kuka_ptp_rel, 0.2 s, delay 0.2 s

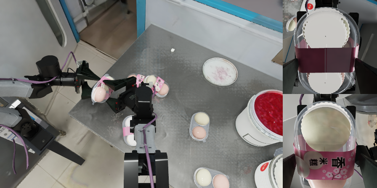R joints 34 102 53 36 -44 99, 294 60 207, 19 97 -16, -33 -9 -94, 87. L joints -13 72 25 36 41 -101, 286 103 208, 57 -80 -15, 35 7 93, 78. Camera 63 -255 823, 41 27 -87, 55 -83 0

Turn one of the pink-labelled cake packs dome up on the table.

R: PTP_REL {A1 0.04, A2 -0.02, A3 0.05, A4 0.08, A5 0.18, A6 0.10}
R: GRIP(81.1)
L: GRIP(72.3)
